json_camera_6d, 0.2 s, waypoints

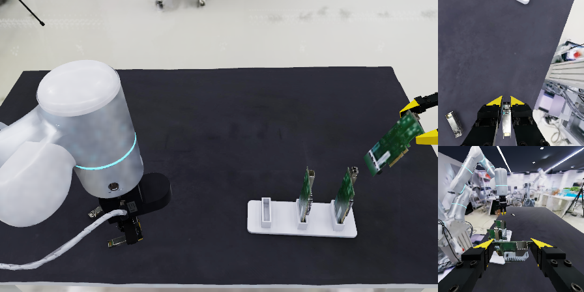R 368 -38 677, -90 35 25, -9 -73 68, 63. L -167 174 715, 3 68 74, 33 69 -65, 13. Camera 696, -3 -67 -74
{"right": {"position": [0.368, -0.038, 0.677], "rotation": [-0.416, -0.592, -0.690, -0.091, -0.728, 0.680], "gripper": 0.063}, "left": {"position": [-0.167, 0.174, 0.715], "rotation": [0.943, -0.265, 0.202, 0.332, 0.688, -0.645], "gripper": 0.013}}

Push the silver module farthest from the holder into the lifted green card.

{"right": {"position": [0.368, -0.038, 0.677], "rotation": [-0.417, -0.592, -0.690, -0.091, -0.728, 0.680], "gripper": 0.046}, "left": {"position": [-0.165, 0.170, 0.712], "rotation": [0.944, -0.268, 0.194, 0.328, 0.693, -0.642], "gripper": 0.000}}
